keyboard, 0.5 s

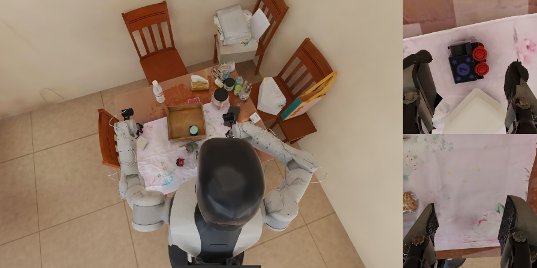R 204 1124 393, -8 96 26, 96 1 27, 65. L -414 1191 456, -8 93 36, 97 -1 23, 68. Camera 1255, 1 94 33, 100 -1 0

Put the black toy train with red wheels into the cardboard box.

R> d15 s3 L> a5 f5 w1 k1 q1 l1 x1
